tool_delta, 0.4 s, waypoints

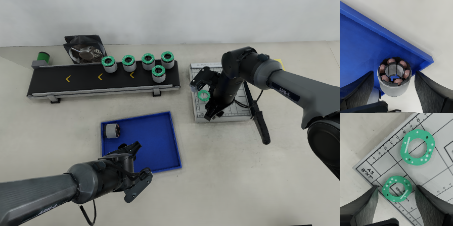R 148 575 312, -2 100 0, 60 1 80, 53. L -162 594 145, -30 90 30, -72 -1 -69, 59. Camera 589, 0 89 46, 100 0 0

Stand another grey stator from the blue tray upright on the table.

R500499503500500499483 L500500500500500500478
